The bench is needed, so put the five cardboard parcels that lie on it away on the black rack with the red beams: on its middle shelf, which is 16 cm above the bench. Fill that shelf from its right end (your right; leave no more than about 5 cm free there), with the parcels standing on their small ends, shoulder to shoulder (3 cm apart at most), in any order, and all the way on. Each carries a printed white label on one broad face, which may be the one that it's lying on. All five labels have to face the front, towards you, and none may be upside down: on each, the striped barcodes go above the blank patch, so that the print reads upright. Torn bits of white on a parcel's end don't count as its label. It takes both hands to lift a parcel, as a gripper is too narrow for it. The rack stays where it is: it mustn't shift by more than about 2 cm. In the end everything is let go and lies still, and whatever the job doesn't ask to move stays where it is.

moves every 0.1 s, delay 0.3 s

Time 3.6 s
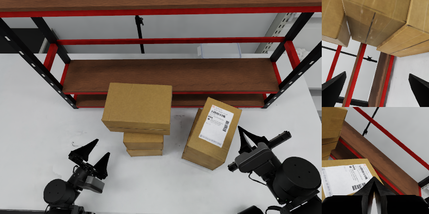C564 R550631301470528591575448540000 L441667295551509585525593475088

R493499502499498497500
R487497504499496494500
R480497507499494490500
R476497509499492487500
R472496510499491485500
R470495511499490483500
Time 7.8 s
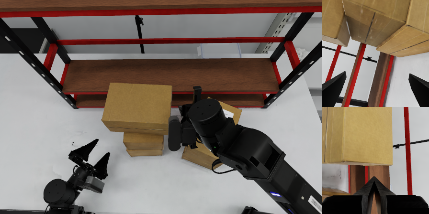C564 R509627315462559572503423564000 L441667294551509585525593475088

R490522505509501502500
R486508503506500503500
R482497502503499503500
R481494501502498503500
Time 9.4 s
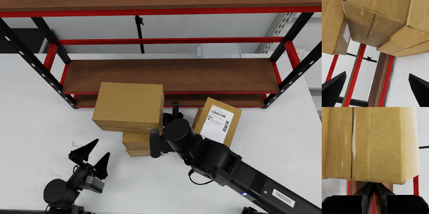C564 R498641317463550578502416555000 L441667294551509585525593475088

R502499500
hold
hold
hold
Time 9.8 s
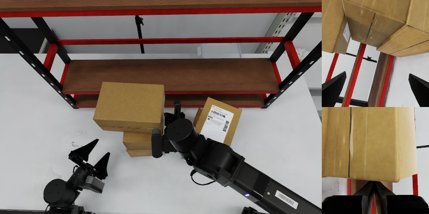C564 R499641316462550578502416554000 L441667294551509585525593475088

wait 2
R500498500501500500500 L500496503500501501471
R500498499503500500500 L500492505500502502471
R501498498504500500500 L500483509501505503485
R500497498504500499500 L500478512501506504500
R499497498504500499500 L500472516501509506500
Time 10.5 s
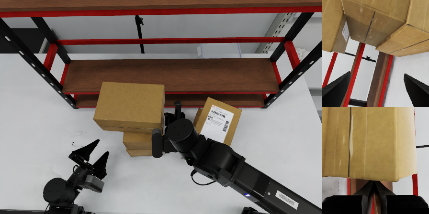C564 R499641316462549579503416554000 L441667295551511585525593473068

R500498498504500499500 L500469518501510507500
R500498499503500499500 L501477513501508505500
R500497499503500499500 L503479513499508505500
R500498499503500499500 L503476516498509506500
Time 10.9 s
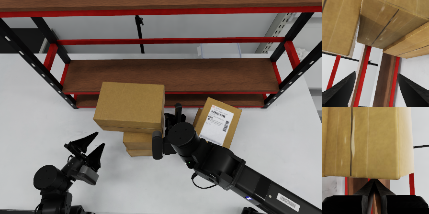C564 R499640316462546581503414550000 L440658301557514581519594470060

R500498499503499499500 L503477514499508506500
R500498499503499499500 L505479513498509506500
R499498498504500499500 L507477515497510506500
R499498498503500499500 L506483511498508505500
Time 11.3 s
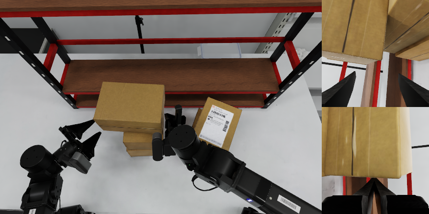C564 R499639315462543582503412548000 L440647308564518575510594468060

R500498498503500499500 L506487508498507504500
R501498498504500499500 L508485509498507504500
R488498496502496501500 L516488502499509502500
R476498494500492503500 L523497492499510499500
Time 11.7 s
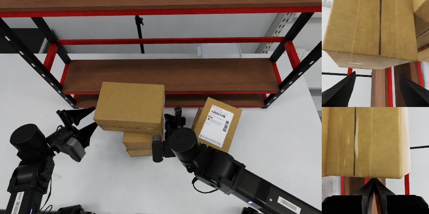C564 R499639315462541583502411545000 L441638314569524568501594465060

R468496488499488505500 L526497484500513497500
R456492481498481509500 L532493477501519494500
R457482480499480511500 L532484476502520494500
R458472481500480512500 L532475476503521494500
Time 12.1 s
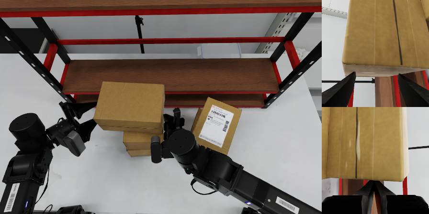C564 R498639315463539584502410543000 L445634316572527564496594465060

R460469475496484514500 L533471474503525494500
R461469470492487515500 L534470473504529493500
R464472466488491516500 L537470471503534493500
R467474466485495517500 L539469469503537492500
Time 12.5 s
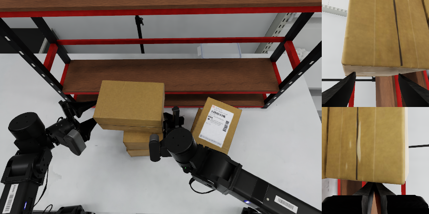C564 R498637315465540585502410543000 L445632316570528565496593464060

R471476469485498519500 L542468468503539491500
R474478473485501520500 L544469468503539490500
R477481480485503521500 L546471471502539489500
R480484485486505522500 L548473473502539488500
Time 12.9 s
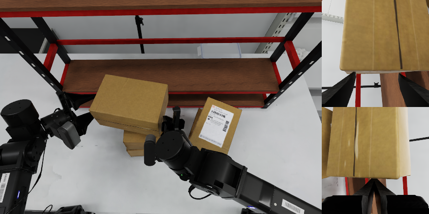C564 R498631310471547583508414551000 L446627318575530559492593464060

R483489490487507523500 L550477476501539487500
R484491493488508525500 L550480478501538486500
R483495497489509525500 L549484480500537486500
R482496501492510525500 L546485481500535485500
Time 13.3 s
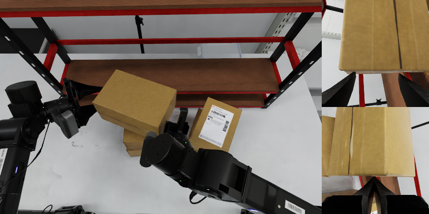C564 R501627303477557579523424561000 L451623321584532544484592465060

R479493504496507521500 L538482475500530484500
R475491506499507519500 L531482474500527483500
R473491507501509518500 L527481476500525482500
R473490508503509518500 L526483478498524481500
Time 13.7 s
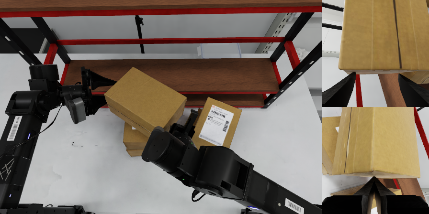C564 R504631300481567572544440567000 L459626329591534524475591468060

R474486509504508517500 L525480476497521481500
R475483511506507516500 L521477475497517481500
R475482512507507515500 L519476476497515482500
R474481513508507514500 L518476477497514482500
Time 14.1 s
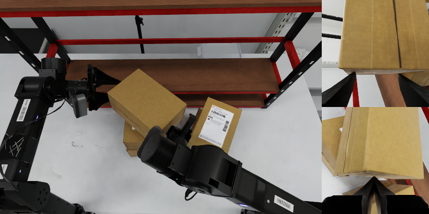C564 R502635298484571568552447567000 L461629331593534513471591472060

R475481514509507513500 L518478478496513482500
R476481515510507513500 L517478480496512482500
R478480516511507513500 L518477480496511483500
R481478517511506513500 L519476479495509483500
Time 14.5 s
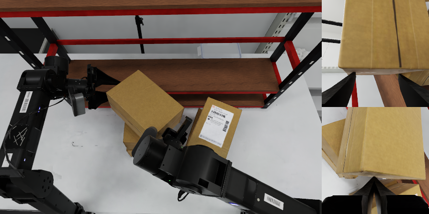C564 R499636296485573566556451567000 L460630332594533508470592475060

R484477519511506513500 L520475480495508484500
R485477519511506512500 L521475480495507484500
R485478519511506512500 L521476480494507484500
R485479519512506512500 L521476480495507485500
